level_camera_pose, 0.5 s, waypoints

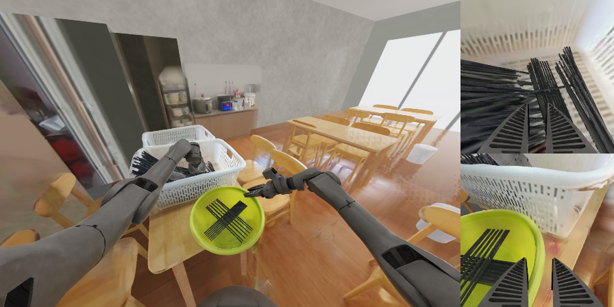R 94 569 534, -71 61 36, 53 13 84, 42. L -221 582 728, -12 82 55, 98 0 22, 29. Base. Camera 672, -1 51 86, 100 1 0
R523642384429561536553513584042 L445645432488582555598500522029 B500500500

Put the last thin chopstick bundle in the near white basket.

R523635384428560536553514584044 L445633432488582556598500521030 B500500499
